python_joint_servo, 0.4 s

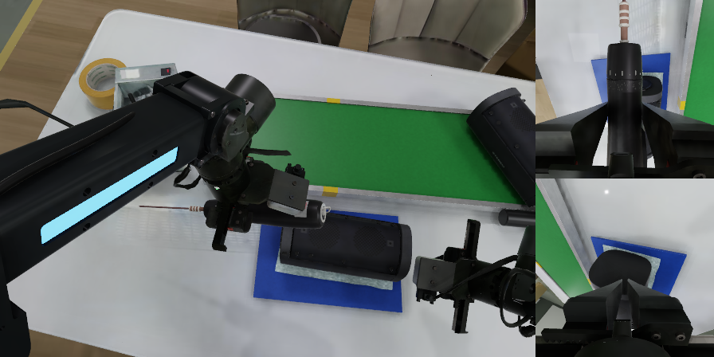R joints -19 112 36 1 -32 -106, 303 -261 102, 37 43 -82, -92 8 -38, 6. L joints -26 117 86 -57 11 70, 333 53 210, -8 -18 -98, 99 -12 -6, 36. Camera 141 3 760, 41 3 -91, 9 -100 0
right.servo_j([-0.337, 1.954, 0.626, 0.019, -0.553, -1.849])
right.gripper.move(0.006)
left.servo_j([-0.454, 2.050, 1.498, -1.001, 0.190, 1.221])
left.gripper.move(0.036)

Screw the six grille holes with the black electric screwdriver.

right.servo_j([-0.295, 2.015, 0.514, 0.349, -0.459, -1.788])
right.gripper.move(0.000)
left.servo_j([-0.381, 2.091, 1.376, -0.904, 0.077, 1.275])
left.gripper.move(0.000)
